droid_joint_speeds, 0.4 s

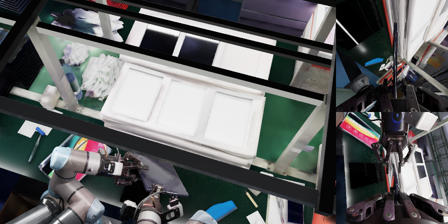R joints 155 -120 130 -133 -127 151, 177 57 352, 72 14 -67, 69 -17 70, 10. L joints 67 -141 153 -153 -133 80, 227 120 315, 25 -85 -46, 72 -16 68, 38. Camera -91 -73 1493, 44 14 -89, 30 -95 0

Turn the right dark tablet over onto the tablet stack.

[0.00, 0.00, 0.00, 0.00, 0.00, 0.00, 1.00, 0.00, -0.01, 0.00, 0.01, 0.00, 0.00, 1.00]
